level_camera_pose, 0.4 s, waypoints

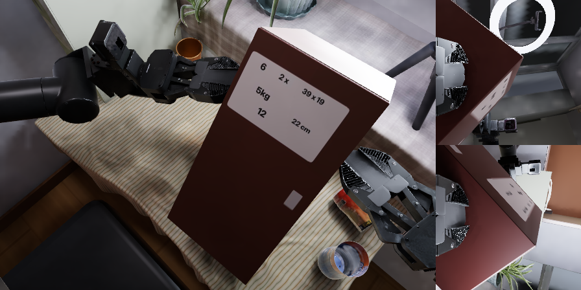R 199 436 172, -54 12 83, 81 -18 56, 0. L 27 432 312, 92 -29 -27, -25 11 -96, 0. Camera 768, 0 91 41, 100 0 0
R550609293446512583581482556000 L507608328592471473475511404000

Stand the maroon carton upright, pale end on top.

R544609289443510582579479557000 L504607322591470471474514404000
